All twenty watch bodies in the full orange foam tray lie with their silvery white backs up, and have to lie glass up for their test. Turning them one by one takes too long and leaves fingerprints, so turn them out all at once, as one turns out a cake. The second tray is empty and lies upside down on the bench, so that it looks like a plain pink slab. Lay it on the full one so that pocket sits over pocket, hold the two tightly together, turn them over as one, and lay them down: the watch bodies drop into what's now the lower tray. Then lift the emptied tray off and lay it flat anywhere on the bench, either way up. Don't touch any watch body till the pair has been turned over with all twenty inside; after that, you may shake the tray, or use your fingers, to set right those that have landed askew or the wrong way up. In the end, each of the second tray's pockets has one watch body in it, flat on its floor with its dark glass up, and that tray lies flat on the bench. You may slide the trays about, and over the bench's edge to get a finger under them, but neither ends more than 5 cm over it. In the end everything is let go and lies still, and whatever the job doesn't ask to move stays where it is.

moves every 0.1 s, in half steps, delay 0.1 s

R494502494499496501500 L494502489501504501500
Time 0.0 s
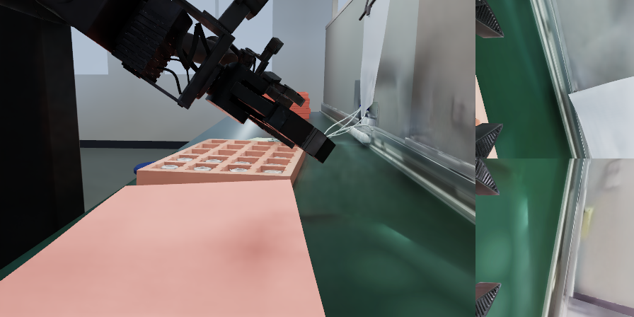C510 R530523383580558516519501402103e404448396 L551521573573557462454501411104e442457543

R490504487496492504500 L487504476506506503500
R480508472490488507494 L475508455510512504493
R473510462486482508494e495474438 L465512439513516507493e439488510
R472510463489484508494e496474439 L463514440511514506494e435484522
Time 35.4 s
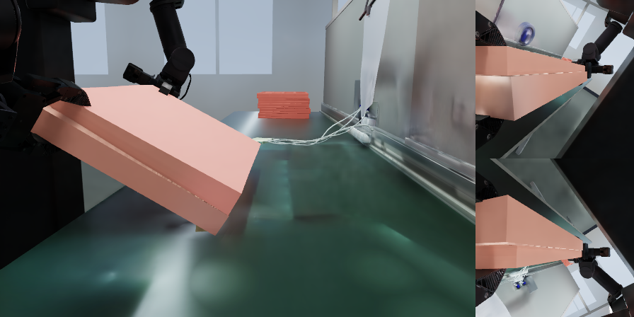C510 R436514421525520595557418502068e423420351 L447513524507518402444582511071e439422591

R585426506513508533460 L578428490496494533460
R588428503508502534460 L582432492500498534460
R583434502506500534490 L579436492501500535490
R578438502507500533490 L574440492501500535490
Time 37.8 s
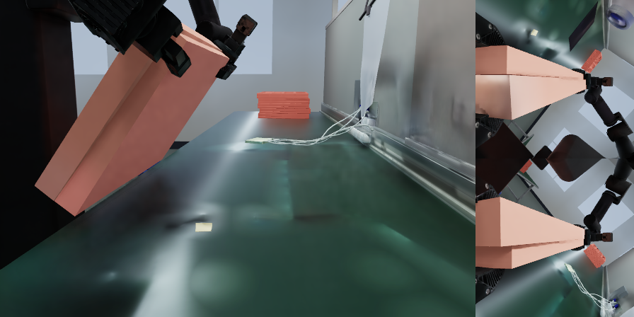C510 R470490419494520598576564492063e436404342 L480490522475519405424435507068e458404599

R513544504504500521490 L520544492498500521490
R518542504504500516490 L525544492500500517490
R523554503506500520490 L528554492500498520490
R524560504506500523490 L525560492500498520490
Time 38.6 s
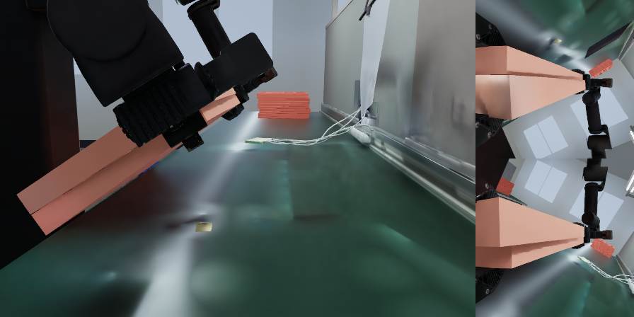C510 R477515418489515598551586493062e446428355 L487514521471514405449414503068e463429585

R540558503484512524490 L545562489523488520490
R540558503477512525490 L541560490528486520490
R542552503474512525460 L538558493531488520460
R538550502474510525460 L535558496531490520460
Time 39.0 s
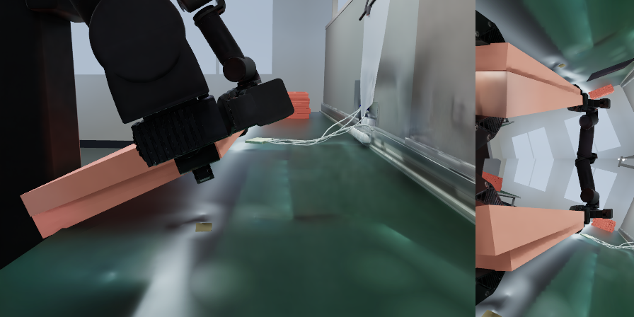C510 R484527418493526596534592478067e450433360 L494526519475525406463408486073e468435579

R535554502474510525460 L534558494532490519460
R531556506474508525460 L530560493534492520460
R525554509474506525460 L525556492531494520460
R524550513476504524460 L524554485530496519460
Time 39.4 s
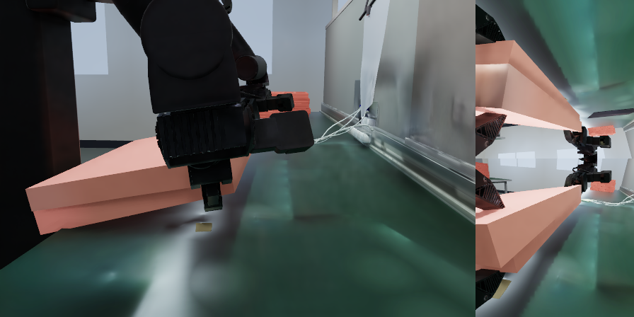C510 R489539417492543590514590458073e456435364 L499538519476543413479410462082e473436575

R523548517477504523460 L520554483528496517460
R520534520486502517460 L514538480518498513460
R517520523493502510460 L510522479511500509460
R513506518499500504528 L506506483504500504517
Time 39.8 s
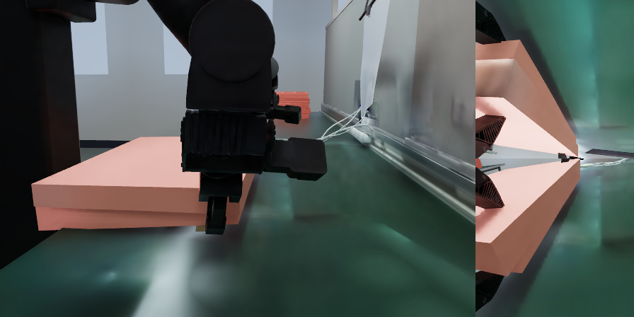C510 R491549416487556582499583444076e463437369 L502549520473556422490417445087e479439568

R511496517503500500527 L503498486499500501517
R508492509506500497524 L501496496496500501515
R503494486501500499512 L503494514497500500507
R492496475496502496500 L498494524503498494500
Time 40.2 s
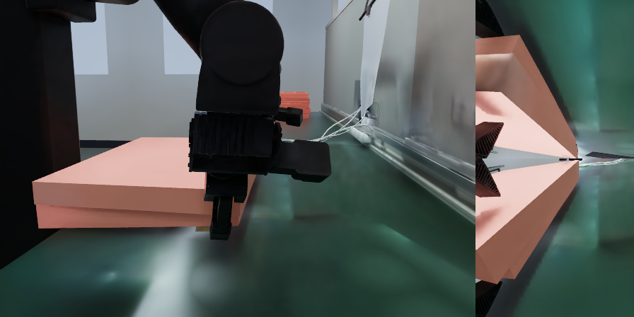C510 R492549418487555582499583444102e463438370 L502549519472556422491417444102e480440567

R483494472490506490500 L490492527506494489500
R465492481485512482500e404464423 L467492521510490479500
R451490496480514477500e384454423 L445494515514488475500
R439486507482516476500 L426490511514488475500
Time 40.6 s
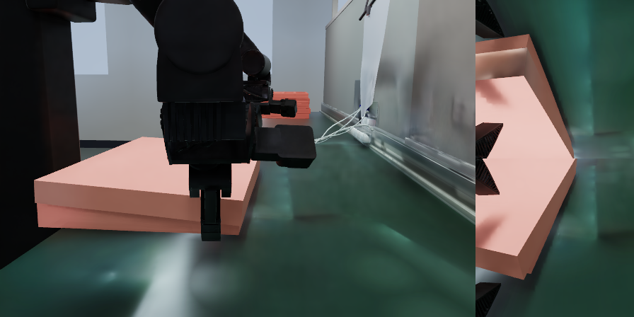C510 R489549413497564577504577436104e453432361 L501548522484563424484423439103e471435577

R436486510482516476500 L424490511517488475500
R433488510480516477500 L421492508517488475500
R432490508479516479500 L419492507516488476500
R433490510479516479500 L419492507516488476500
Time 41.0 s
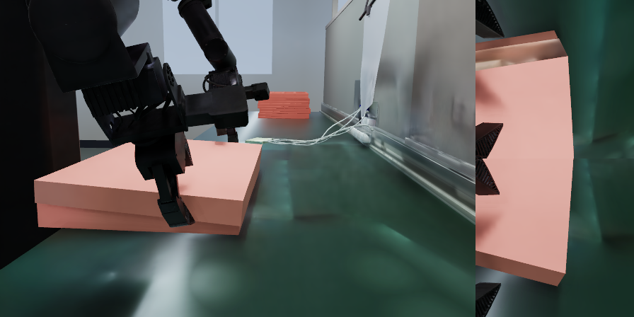C510 R481547413520574564509564424104e435423351 L491547523506573432474436428103e454424590

R436490510482514482500 L426492505514490477500
R450494510490508490500 L442496501509494489500
R460496505492508491500 L452498500506494492500
R473494501490508487500 L467496501509494486500
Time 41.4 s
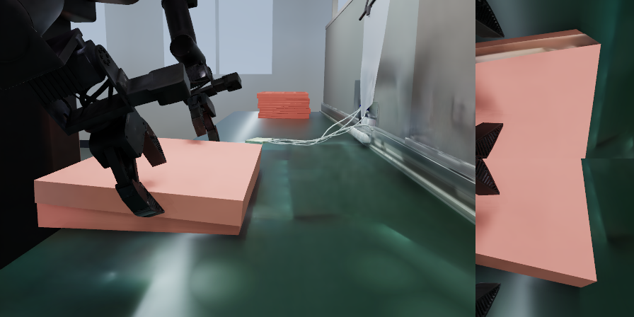C510 R472546414534578553509553416104e426419350 L481545524522577440471447421103e445418594

R466496508492506489500 L460498500509494489500
R472498508493506493500 L463498497504496493500
R480496508494506494500 L475498497503496494500
R483496506496504493500 L480498500503496494500
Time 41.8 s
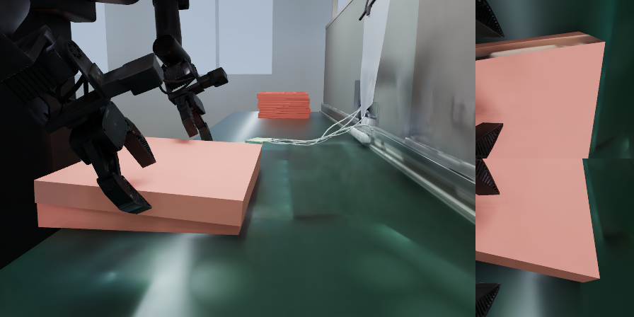C510 R467545414543578545509546412104e422419351 L477545525531578445469454417103e441418594

R484496507497504494500 L480498497504496493500
R482500504496504496500 L479500498504496493500
R484498504494504494500 L479500498503496494500
R489500503 L484502501
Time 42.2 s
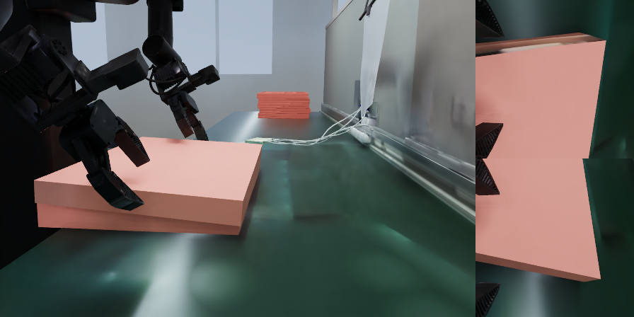C510 R465544414548578541509542410104e419420352 L474544525537577448469458415103e438418593

R493500501 L492502500
L497500500
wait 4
R497500511 L497500494
R493500521500502500500 L496500490500502500500
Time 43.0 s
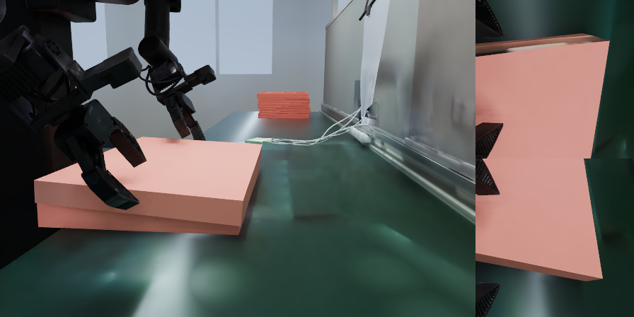C510 R464544415548578540508541409104e418421352 L473544525537578449469458414103e437419593

R489500537 L492498480
R487498547503504500500 L490500476500504500500
R494498545 L492498472
R500498537 L494498472
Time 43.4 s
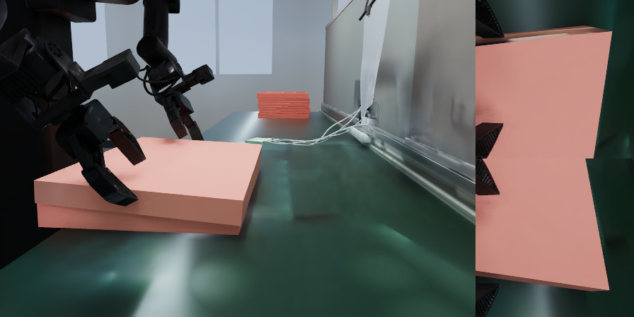C510 R462545421549578539506541409104e417423354 L471544522537578449468459415103e436419593

R506494520 L499494476
R507490521 L502490476
R517488520 L511490477
R525488520 L523488477
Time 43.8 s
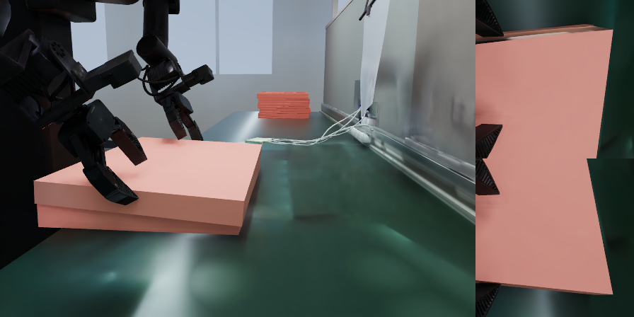C510 R462545421549579537505540408104e417424355 L471545521536579450468461414105e436420592

R528488523 L528488480
R525488526 L527486485
R515490533 L513488490
R510490538 L507490496
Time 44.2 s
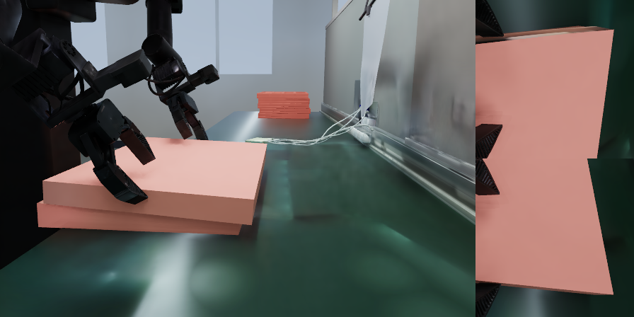C510 R466545422549579537505540408104e418424355 L475545521536579450468461414105e438420593

R505484537 L504486496
R506480534 L501484493
R507464527 L504466484
R511450523 L509450480
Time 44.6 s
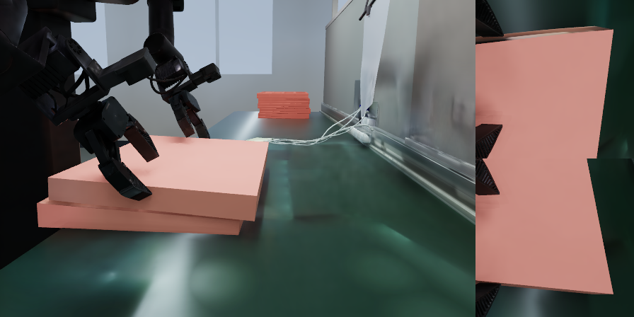C510 R467543424549579537505540408104e418424354 L476543523536579450468461414105e439418594

R514448523 L514448480
R515454521 L516454479
R510470521 L510470479
R507482521 L502482479
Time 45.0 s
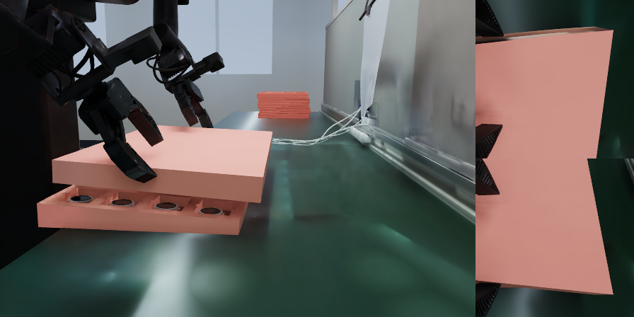C510 R469536424549579537505540408104e420419351 L479536523537579451468461414105e442413597

R503490523 L497490480
R503490523 L497490480
R503488523 L499490479
R503488523 L499490479
R503490523 L500490480
R503490523 L500490480
R523490520 L517490477
R541490519 L537490475
R568488514504498496500 L564488473494500497500
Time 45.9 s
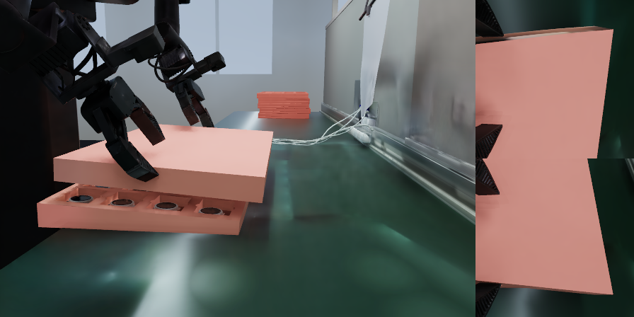C510 R471536423549579537505540408104e421419351 L480536523536579451468461414105e443412597

R579488514504498496500 L576488472494500497500
R586488513504498496500 L584488471494500497500
R561486516506498494500 L560488475493502496500
R559488517506498494500 L557488475493502496500
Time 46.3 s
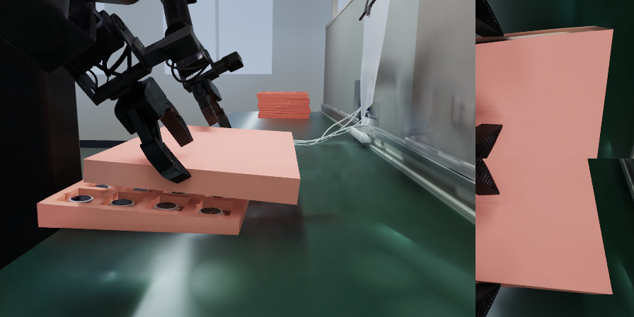C510 R484536422549579536505539408104e425420351 L493536522536579451468461414105e445415596

R562494517507498499500 L562494475
R585490515506498497500 L582490472494500497500
R565486517504498496500 L561488473496500496500
R562488517506498494500 L560488475494500497500
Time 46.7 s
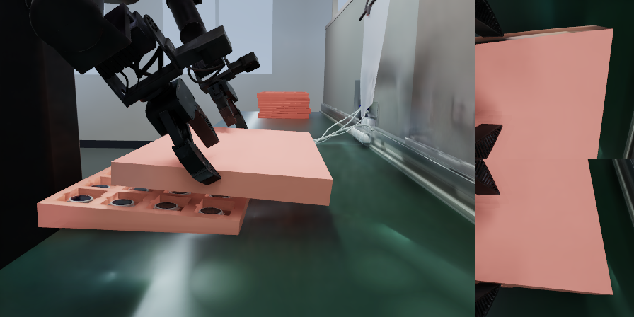C510 R496537421550579537506539408104e429422351 L504536520537579450467461414105e448418594

R565492517506498497500 L562492475494500497500
R582490514506498497500 L582490472493500496500
R564488516504498496500e513520513 L558490473494500497500
R562488517506498494500e511522514 L560488475494500497500
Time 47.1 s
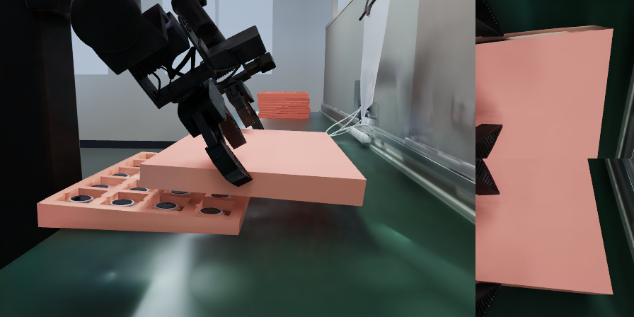C510 R508537419550578536506539408104e433425352 L516537519538578450467461414105e450423592

R565492517506498497500 L565492475
R579492514506498497500 L579490472494500497500
R564488516506498497500 L561486473494500497500
R561490516506498497500 L558488473494500497500
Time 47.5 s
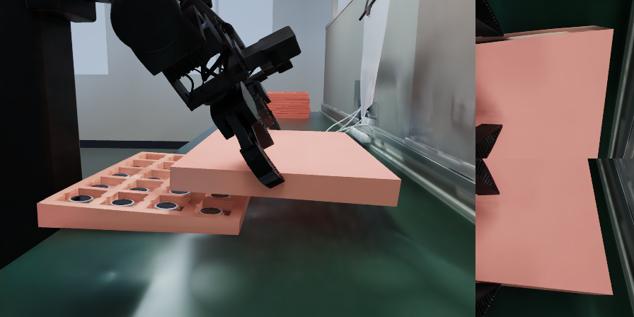C510 R520537418551578537507539408104e437429355 L528537518538578451467461414105e454428588

R566492516506498497500 L565492475494500497500
R582490514504498496500 L581490471494500497500
R561488516506498497500 L560488475494500497500
R561490516506498497500 L561488473494500497500
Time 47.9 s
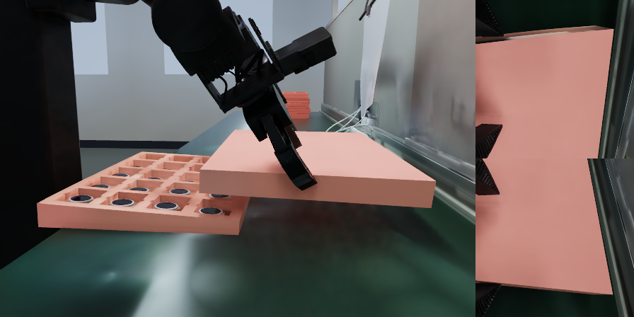C510 R532538417551578537508539408104e443432358 L539538517539578451468462414105e459432584

R566496516 L565496475493502499500
R581496513e539528534 L582494472494502497500
R555492516e525520526 L555490473
R552504516 L550502473
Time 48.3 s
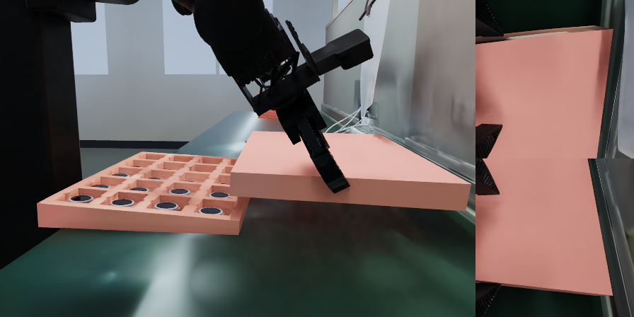C510 R544538416551577537508539408104e450436362 L551538516539577450467461414105e466437578

R555522516 L554522475
R554518517 L551518475
R535528516 L534526475
R520546520 L518544479
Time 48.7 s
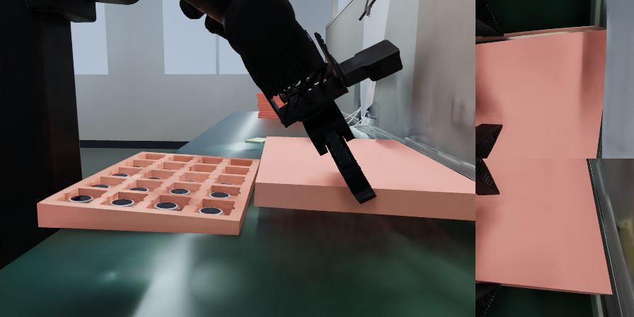C510 R553543415552577538508539408104e456439368 L560543515540577450467461414105e472440571

R507548521 L506548480
R506536520 L504534479
R503520514 L503518483
R500510511501500499500 L503508489499500499500
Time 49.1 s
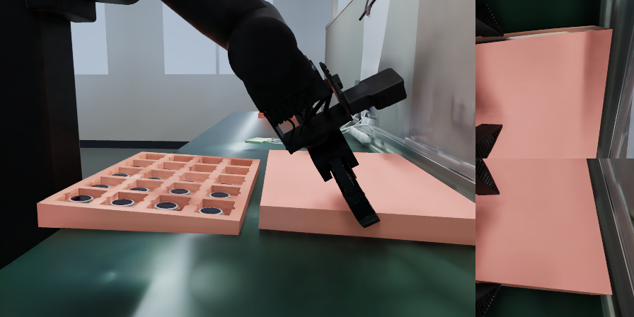C510 R554552415552577538508540409104e460443375 L561552514539577450467461414105e475444564

R494496494 L500494506
R485490479 L494488523500498497500
R461474472 L469472534
R441462471 L445464541
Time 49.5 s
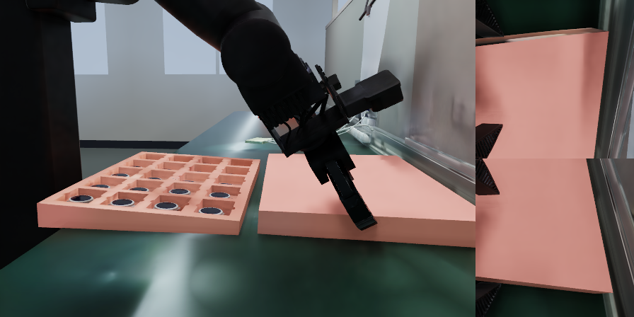C510 R552551413552576538508540409104e457442373 L561551516541576450467461414104e473443566

R429464486 L429466534
R425468495 L425472527
R428470501499498501500e438476463 L426474517
R426480503499498504500e444478471 L424484517500502506500
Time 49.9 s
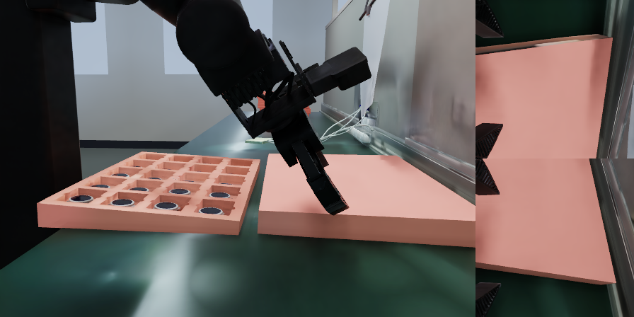C510 R539544410552576538508540409104e446436362 L549544521542576450467462414104e462438577

R425490507501500504500 L421492514500502508500
R419496507503498506500 L422496512501500507500
R445498504 L449498508
R448498504500500506500 L445500507500500506500
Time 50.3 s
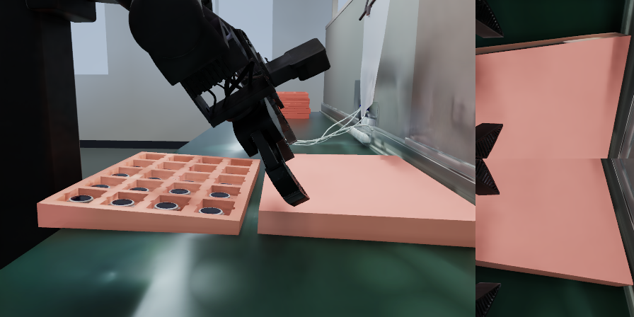C510 R525542411550577539508541409104e437432358 L535542523539578450468461414104e455432584

R438496508500500506500 L439498510
R421498511501498507500 L422500510500500506500
R443500505 L441504508500500508500
R442502507501498504500 L445502507500500508500
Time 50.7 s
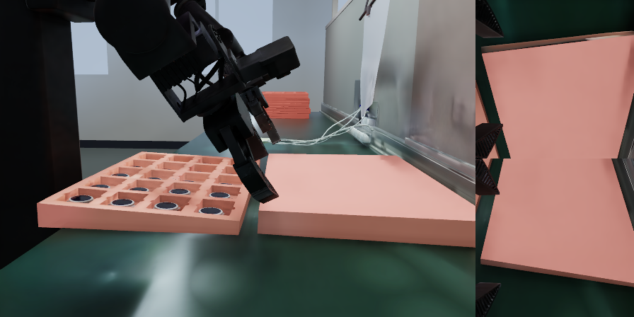C510 R514541412547579539507541409104e432428355 L524541524536579450470460414104e449428588

R435498508501498504500 L441498508
R418502508501498507500 L422500507500502506500e466474517
R442502507500498506500 L439502507501502507500
R442500507500498506500 L445500507500500506500
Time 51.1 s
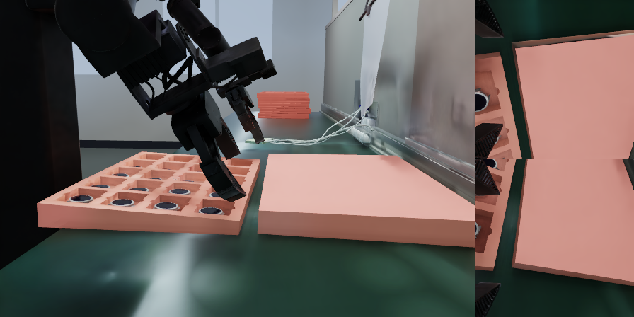C510 R502541413544580541507542410104e428424352 L512541525534580450471459414104e445424591

R436496510500498506500 L438498508500500506500
R418500508501498507500e469480494 L419502510500500508500
R442500507e475488497 L442502507500500506500
R443500505500500506500 L442502507500500506500
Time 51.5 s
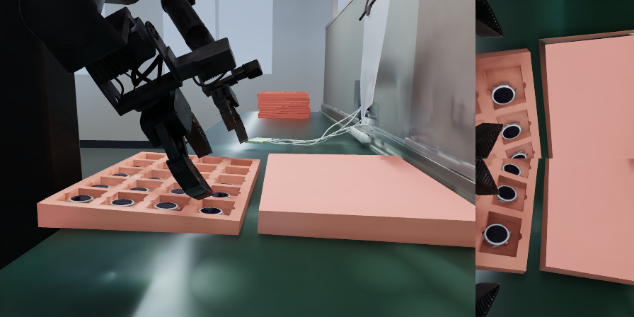C510 R489541415541581541506543410104e424421351 L501541526531581450472458414104e442420593

R438498508500498506500 L436498507500500506500
R421498511501498507500 L421500508500502508500
R441500508 L442502507501502507500
R442500507501498504500 L441502505501500507500e482486504
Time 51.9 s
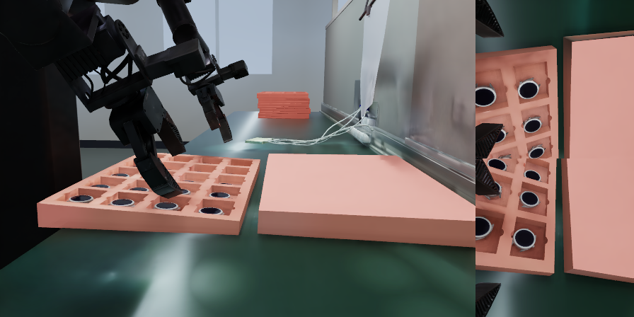C510 R478541416538582542505543410104e421418350 L489541528528582450473457414104e440415595

R436498507501498504500 L436498504500500506500e479482504
R417500510503498508500 L421500505500500508500
R441500508501498507500 L443500505500500506500
R443502508 L443502505500500503500
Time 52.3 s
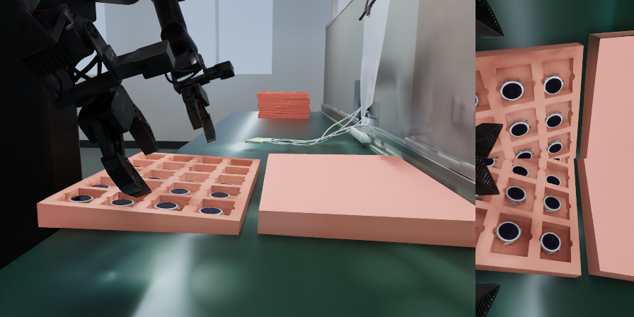C510 R466541417535583543505544411104e418415349 L478540529525583450475456414104e436412596

R439502510500498503500 L432504505500502503500
R419506512501498507500 L417508507500502508500
R450504507 L448506504
R459506507e476502510 L458508503
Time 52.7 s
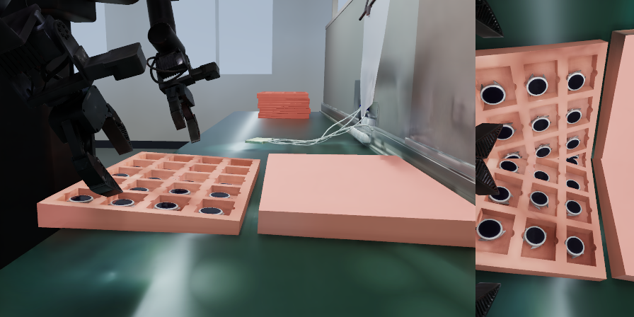C510 R454541419533584544505545411104e416414350 L466541529523584450475455414104e434410596

R462508510e473506513 L460508503
R453510510 L450510501
R462508507 L459510501
R470506507 L467508501
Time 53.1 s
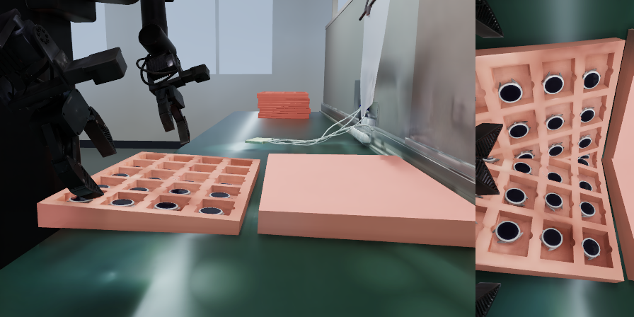C510 R447543420533584544505545411104e412415351 L459542530522584450475455414104e431411596

R479506507 L479506501
R483504506 L482504501
R484502504 L484502501
R484502504 L482504501
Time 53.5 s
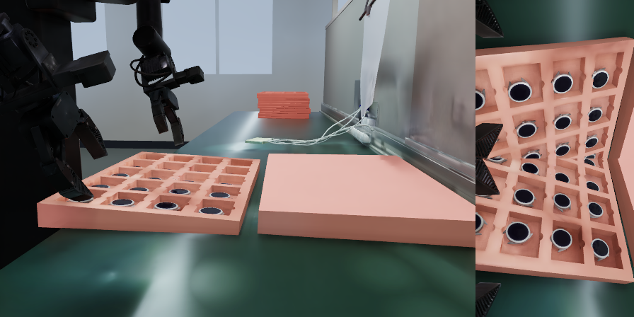C510 R443544421532584544505545411104e410415353 L455543530522584450475455414104e429411595

R484504504 L483504500e483502494
R484504504 L483504500
R487502504 L487504501
R493502504 L494502503
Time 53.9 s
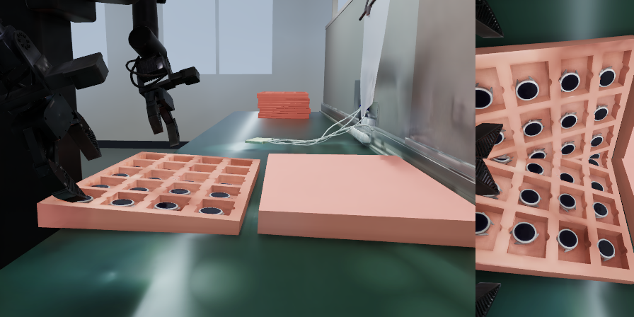C510 R440544421532584544505545411104e409416353 L452544530522584450476455414104e427411594

R497500503
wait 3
R500512506 L499512496
R501524510 L499524490
R504538518 L497536477
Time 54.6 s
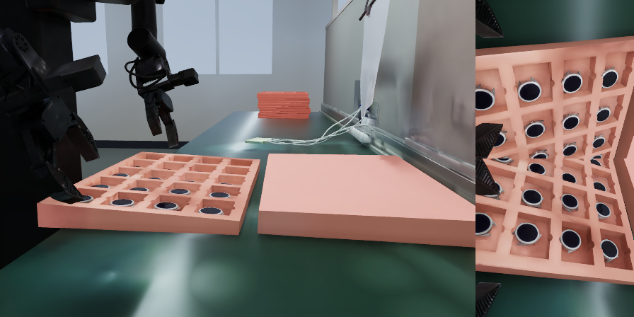C510 R439546422532584544505545411104e408417355 L451545530522584450476455414104e425413593

R507544524 L500542469
R507528533 L500530460
R507512535 L502514459
R508502528 L502502467
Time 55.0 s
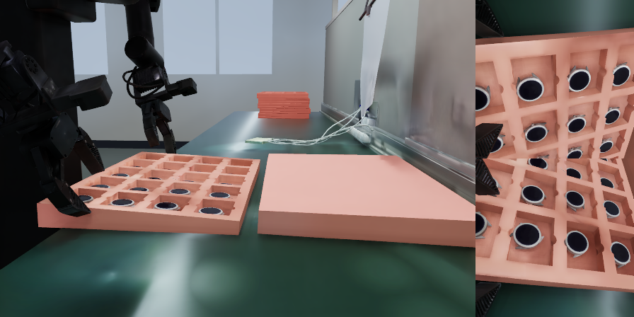C510 R440552427532584544505545411104e406423359 L450552524522584451476456414104e422419588

R510498521 L502496473
R517494520 L507492473
R525492517 L513490473496498499500
R531490517 L519488473494498497500
